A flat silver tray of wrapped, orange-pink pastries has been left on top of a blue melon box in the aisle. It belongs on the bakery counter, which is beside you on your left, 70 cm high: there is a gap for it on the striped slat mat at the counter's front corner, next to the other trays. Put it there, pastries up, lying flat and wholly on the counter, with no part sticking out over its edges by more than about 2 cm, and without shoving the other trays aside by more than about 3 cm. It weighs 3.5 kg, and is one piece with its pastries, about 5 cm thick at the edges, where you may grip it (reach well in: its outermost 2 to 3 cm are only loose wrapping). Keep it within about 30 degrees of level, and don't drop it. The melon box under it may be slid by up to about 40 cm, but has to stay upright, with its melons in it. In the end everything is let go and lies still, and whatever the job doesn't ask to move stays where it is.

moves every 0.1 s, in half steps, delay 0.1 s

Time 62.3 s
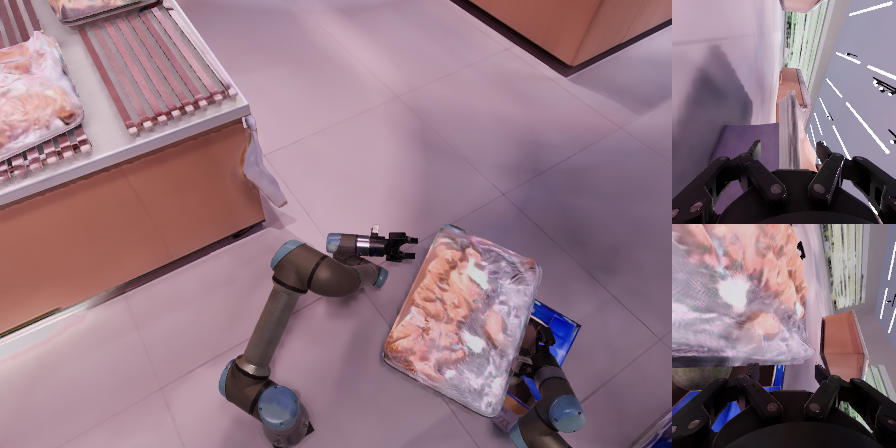C555 R638827374514549586522414546088 L573851469600500493501400506087

R406490378514524488500 L508494496
R406490378514524488500 L506496495500498500500
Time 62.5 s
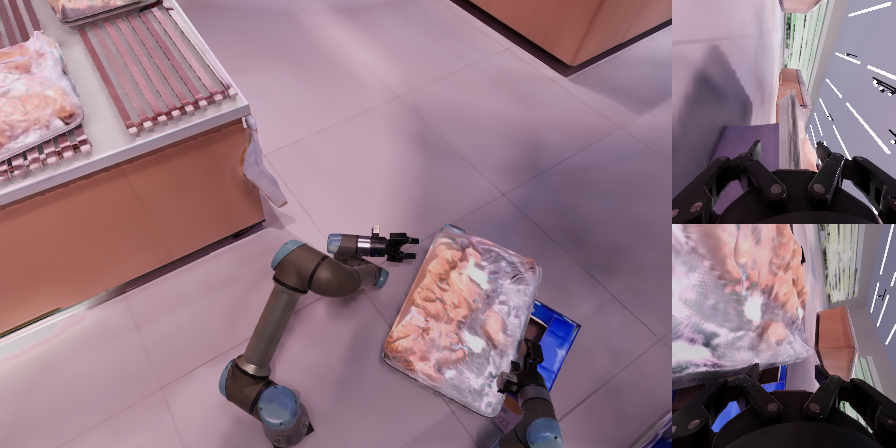C555 R629826363522545587522411540088 L574850469600500494500400506087

R406490378512524487500 L506498495
R403490379512522487500 L506498495500498500500
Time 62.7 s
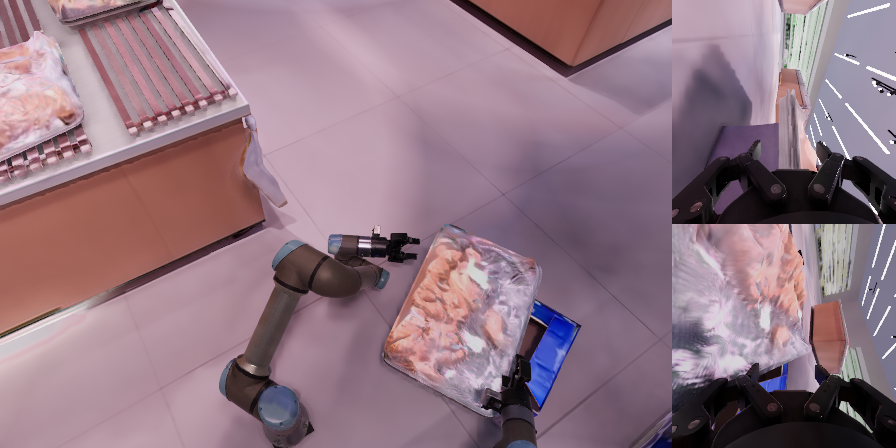C555 R621825352530540587521409535088 L575850469600500494501400506087

R403492379514522488500 L505494496
R403496379514522488500 L505496496500498500500
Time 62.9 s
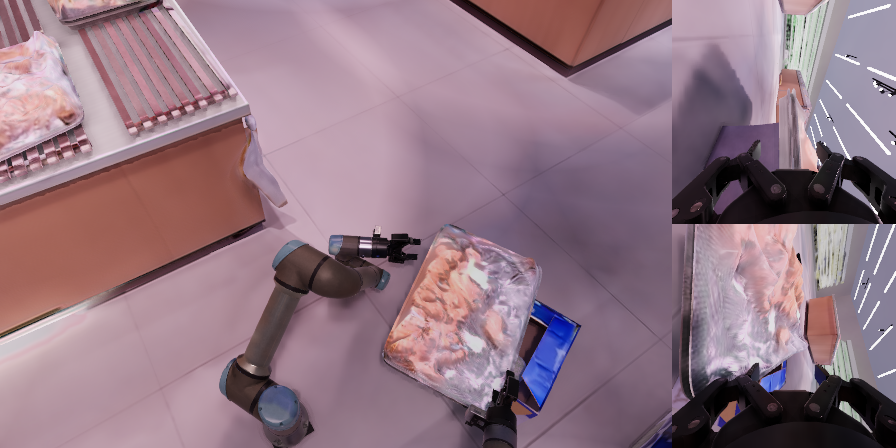C555 R614824344536536586520407531088 L575850468600500495500400506087

R394514397518524486500 L505498496
R386524416521528481500 L505496496
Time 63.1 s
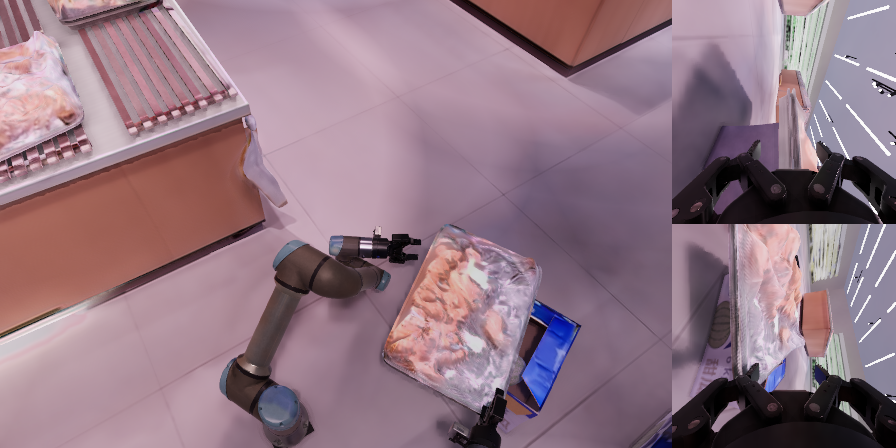C555 R602824330546529584517404523088 L576850468600500495501400506087

R394552472524528478500 L504496498501498498500
R410568513524524478500 L504496498
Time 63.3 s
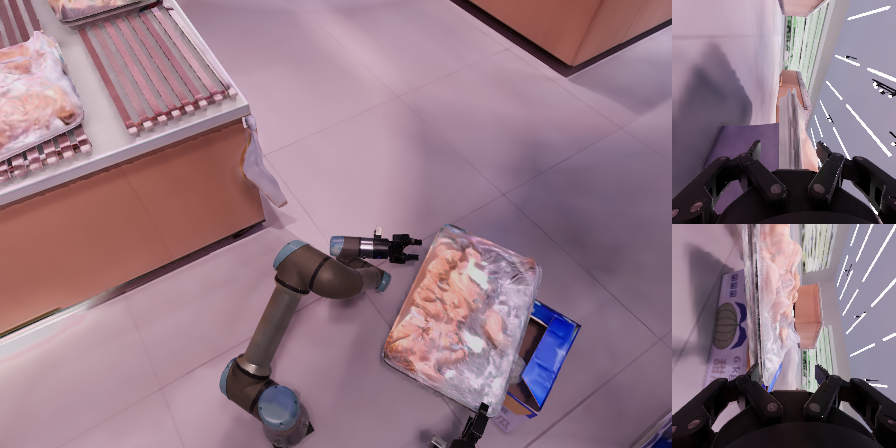C555 R592828325555518581512402514088 L576850468600500496501400506087

R434574546519518481500 L502496497
R450562545516514485500 L502498497
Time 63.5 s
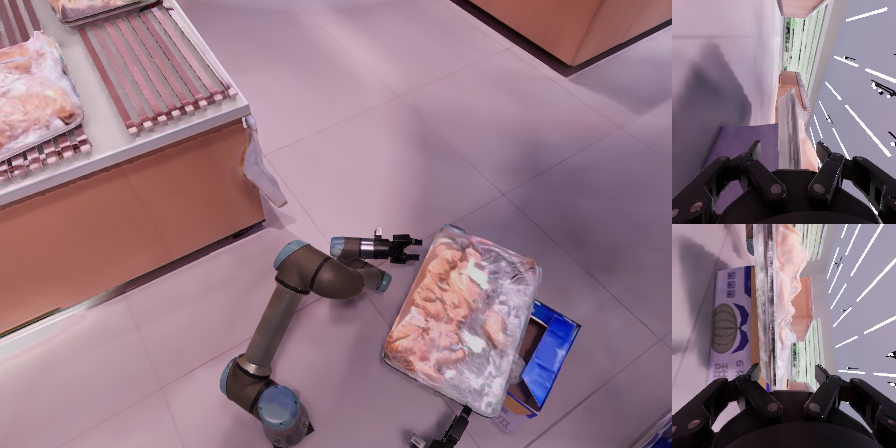C555 R585835329561509579506400506088 L577850468600500496500400506087

R468542536511510488500 L502498497
R475534527509508492500 L502496497
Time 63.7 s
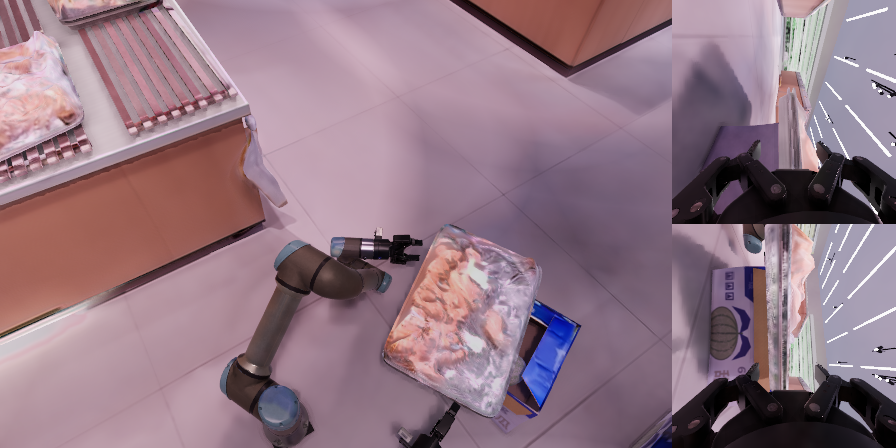C555 R581840333564503577502400502088 L577850468600500496500400506087

R489514512505504496500 L502496497
R496506505 L501496498
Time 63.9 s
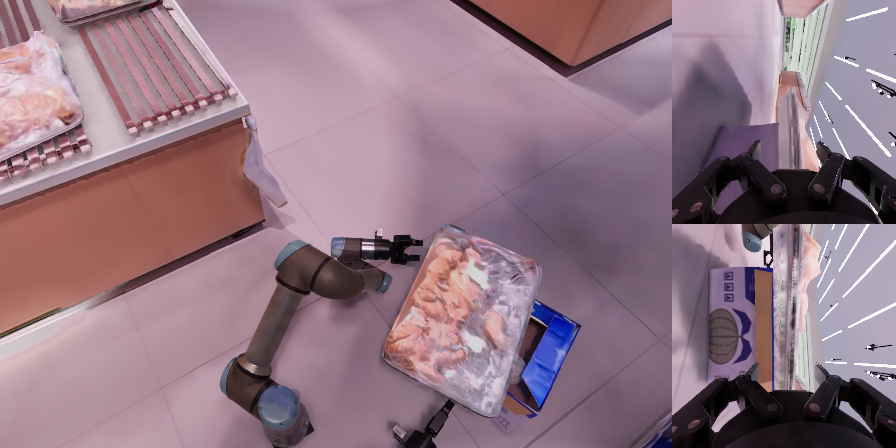C555 R580842335565500576500400500088 L577850467600500496500400506087

L500494500
L498494499
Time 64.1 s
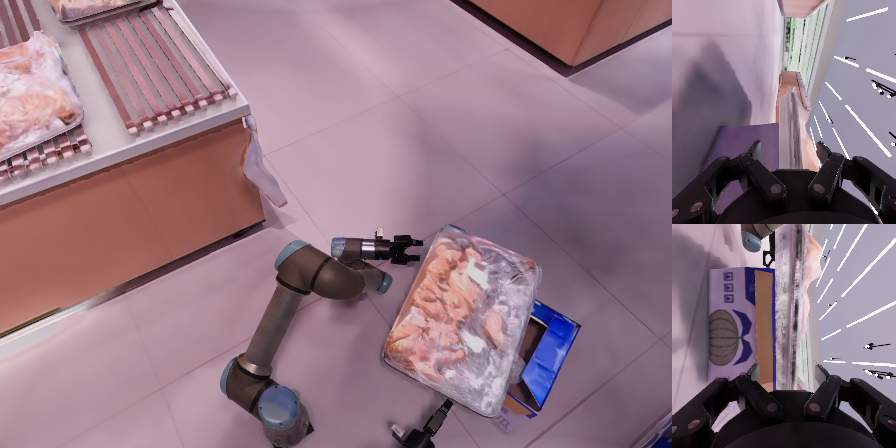C555 R580842335565500576501400500088 L577850467600500496500400506087

L498494499
hold
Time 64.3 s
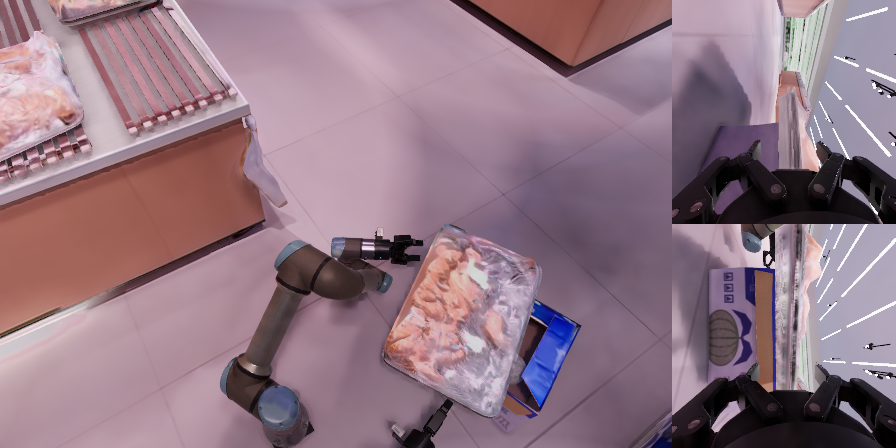C555 R580842335565500576501400500088 L577850467600500496500400506087

hold
hold
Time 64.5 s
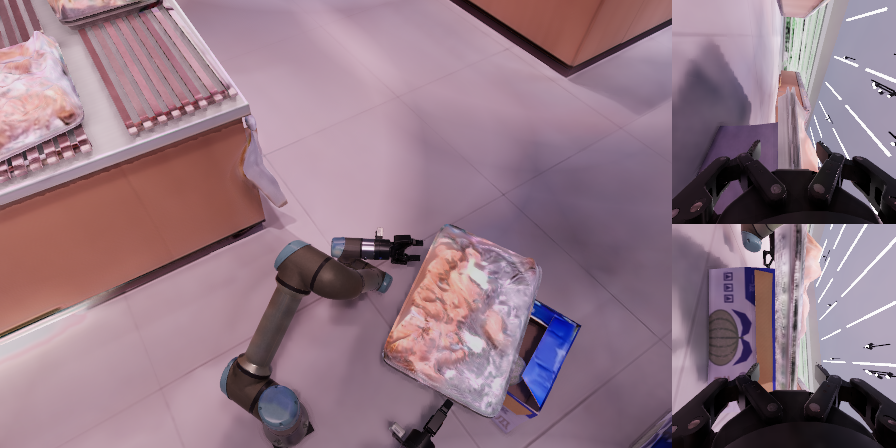C555 R580841335565500576500400500088 L577850467600500496500400506087

R504502511498506499500 L513500500
R509502524498512499500 L526498502
R516504546498520499500 L549498501
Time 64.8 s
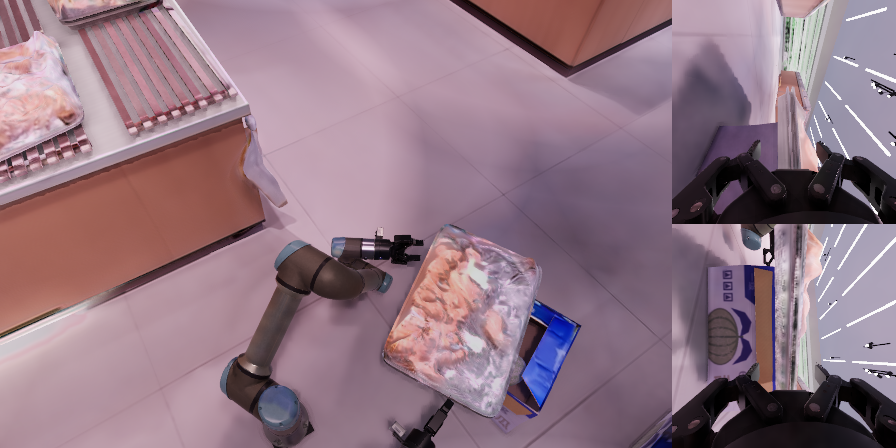C555 R581841337568500573500400500088 L579849467600500496500400505087

R522506558498526499500 L560500500
R528506563498524499500 L568502498
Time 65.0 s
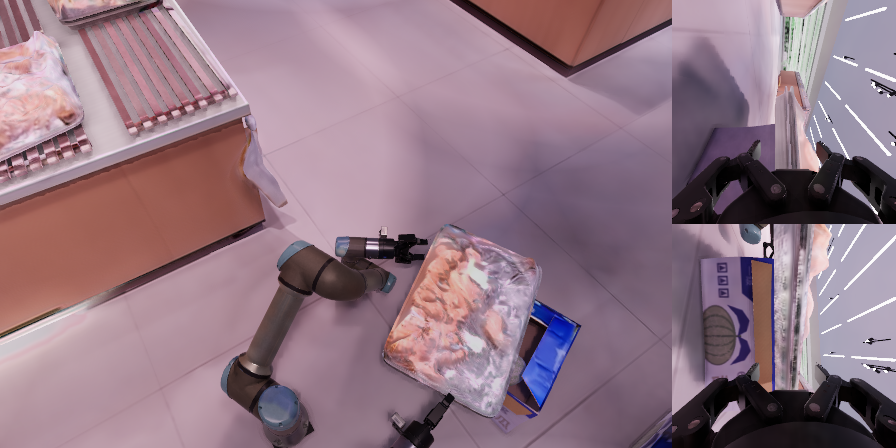C555 R583842342574500568500400500088 L584849467600500496500400505087

R533504559498520499500 L566502499
R537504547500510500500 L557504500
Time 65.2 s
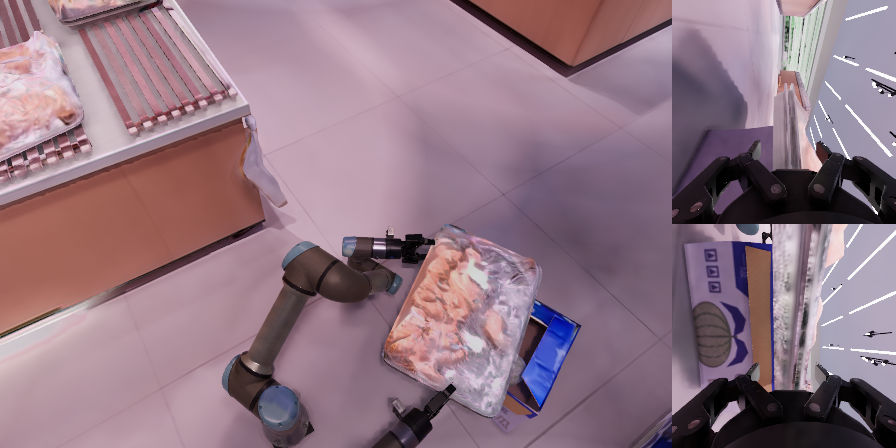C555 R586842347578500563499400501088 L590848467600500496500400505087

R534504538500506500500 L548506498
R529504524 L536506499
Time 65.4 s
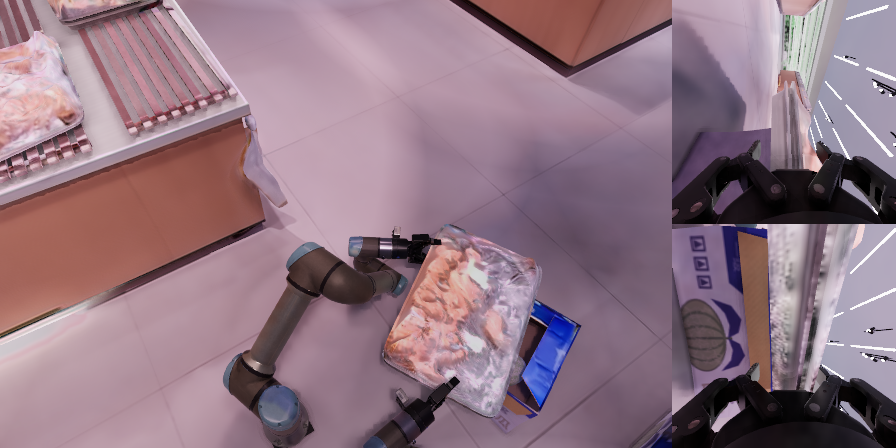C555 R589842351579500561499400501088 L595848467600500496500400505087

R522502521 L528506499
R512502511 L516504499
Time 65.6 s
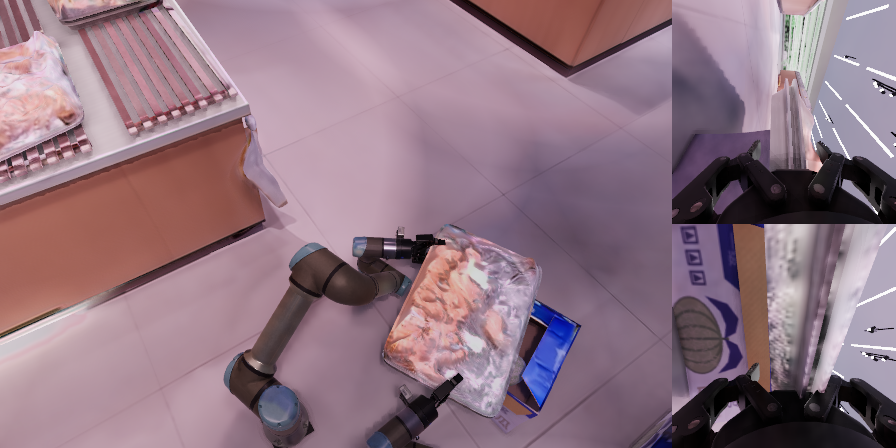C555 R592842352580500560499400501088 L597848467600500496500400505087

R504502505 L507506500
L502506501
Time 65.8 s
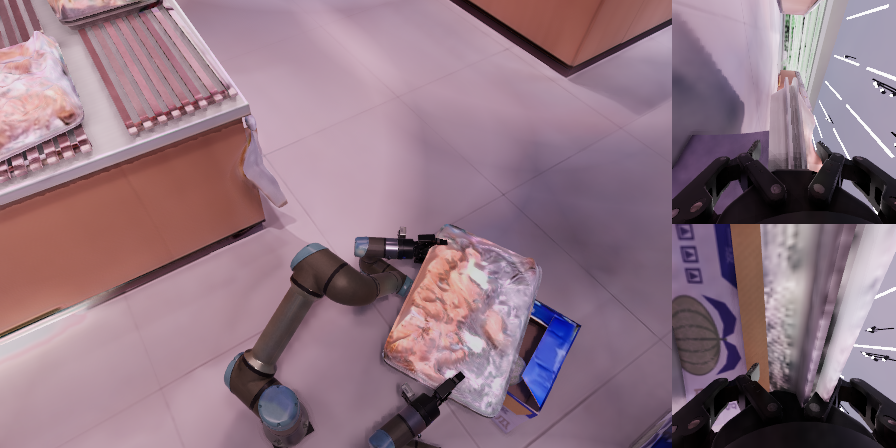C555 R592842353580500560499400501088 L598848467600500496500400505087

L502506501
L502506501
L503506500
hold
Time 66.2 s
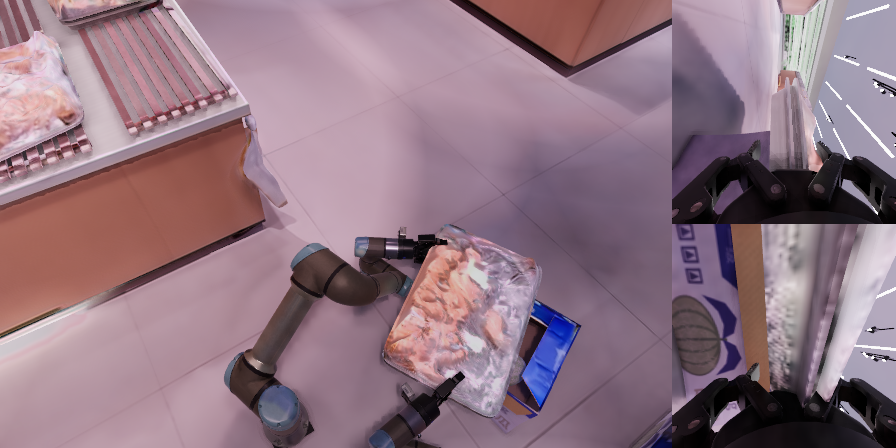C555 R592842353580500560499400501088 L598849467600500496500400506087

hold
hold
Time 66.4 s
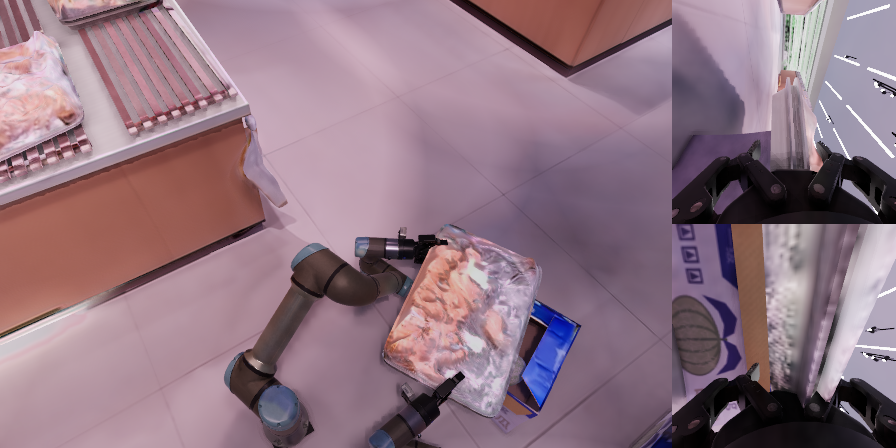C555 R592842353580500560499400501088 L598849467600500496500400506087

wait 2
R500500500500500500460 L500500500500498500460
R500500500500500500460 L500498500500498500460
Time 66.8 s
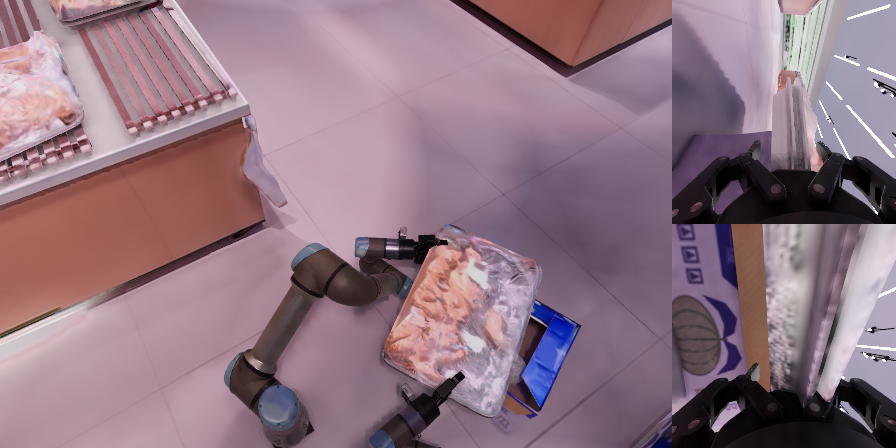C555 R592842353580500560499400501086 L598849467600500496500400506086

R500500500500500500460 L500498500500500500460
R500500500498500499460 L500494500500500500460
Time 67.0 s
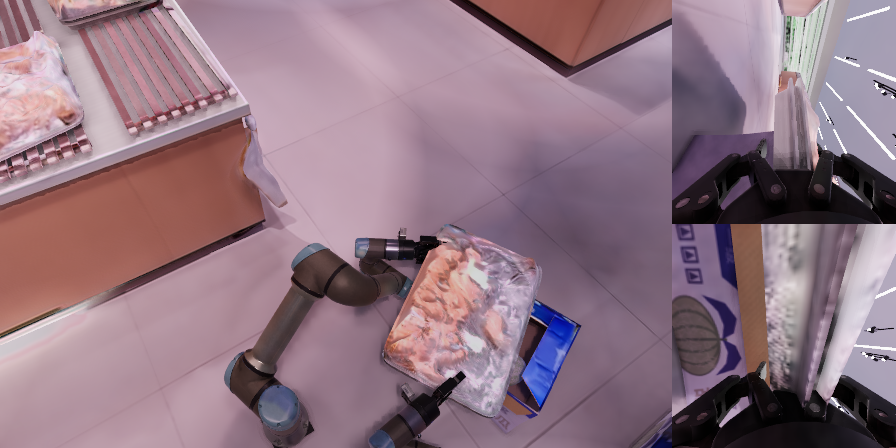C555 R592841353580499561499400500053 L598849467600500497500400506056

R497500498497500500460 L498496499500500500460
R498496499500500500460 L497498500500500500460
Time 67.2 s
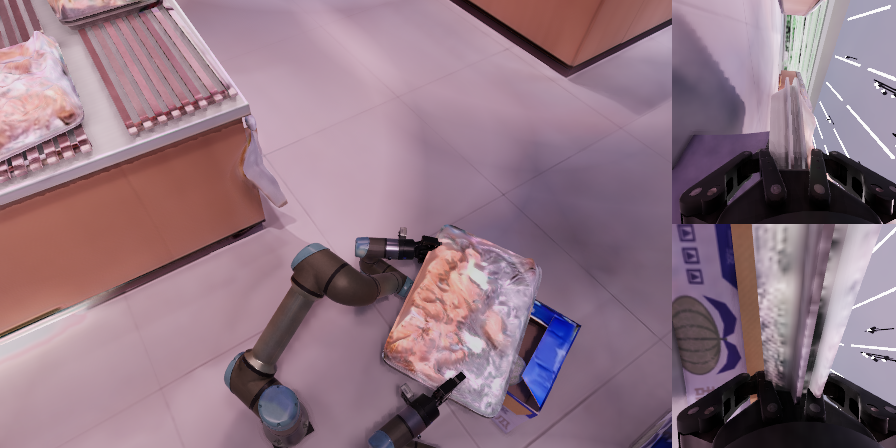C555 R592842353580500561499400501050 L598849467600500497500400506048

R498496499500500500460 L498496499501500498460
R498494499500500500460 L500494500501500498460
